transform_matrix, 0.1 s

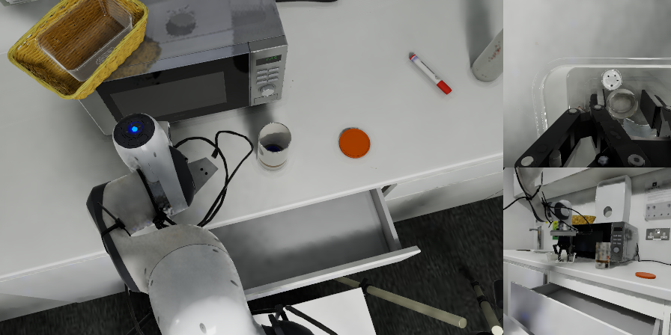R 475 111 14, -1 0 -100, -59 80 0, 41. Camera 140 -8 1050, 31 -7 -95, -22 -97 0
matrix: -0.804 -0.595 -0.007 0.475 -0.595 0.804 0.000 0.111 0.006 0.004 -1.000 0.014; gripper: 0.041

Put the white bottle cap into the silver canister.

matrix: -0.803 -0.596 -0.007 0.475 -0.596 0.803 0.000 0.111 0.006 0.004 -1.000 0.014; gripper: 0.037
